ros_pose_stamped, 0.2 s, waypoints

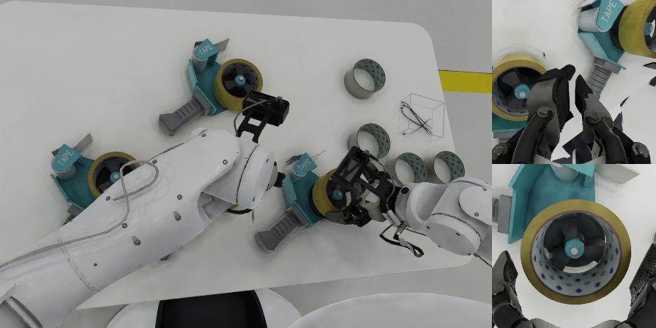R 303 -192 73, 32 35 -88, 76 -65 2, 116. L 328 -18 132, 18 -46 -87, -41 -84 36, 0. Camera 161 205 848, 24 -25 -94, -6 -97 24
right_pose: {position: {x: 0.3032, y: -0.1921, z: 0.0728}, orientation: {x: -0.881, y: -0.406, z: -0.224, w: 0.095}}
right_gripper: {position: 0.1164}
left_pose: {position: {x: 0.3284, y: -0.0184, z: 0.1325}, orientation: {x: 0.949, y: -0.185, z: 0.137, w: 0.217}}
left_gripper: {position: 0.0000}

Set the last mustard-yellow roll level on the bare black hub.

right_pose: {position: {x: 0.3024, y: -0.1917, z: 0.0720}, orientation: {x: -0.881, y: -0.407, z: -0.223, w: 0.095}}
right_gripper: {position: 0.1202}
left_pose: {position: {x: 0.3283, y: -0.0186, z: 0.1324}, orientation: {x: 0.949, y: -0.185, z: 0.138, w: 0.217}}
